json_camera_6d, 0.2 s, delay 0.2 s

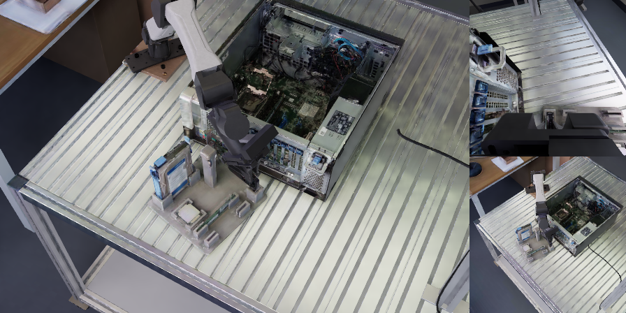R 39 46 1385, 52 77 37, -66 64 -39, 12. Camera 1235, 0 -59 -81
{"arm": {"position": [0.039, 0.046, 1.385], "rotation": [0.539, 0.046, -0.841, -0.665, 0.636, -0.392], "gripper": 0.012}}

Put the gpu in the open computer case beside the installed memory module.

{"arm": {"position": [0.038, 0.028, 1.359], "rotation": [0.530, 0.028, -0.847, -0.663, 0.636, -0.394], "gripper": 0.000}}
